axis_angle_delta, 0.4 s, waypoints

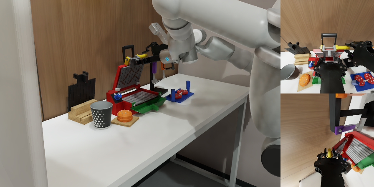R 652 -54 228, 88 26 -40, -41 -1 -91, 26. L 618 34 215, 95 0 -30, 0 -100 0, 31. Camera -152 909 467, 62 -71 -32, -75 -66 0

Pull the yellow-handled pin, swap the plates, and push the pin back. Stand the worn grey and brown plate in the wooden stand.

right rotation: -0.73 -0.61 0.31 0.1; gripper: 2.6
left position: 0.8 -0.1 -0.5; rotation: 0.73 0.55 -0.40 0.3; gripper: 3.2
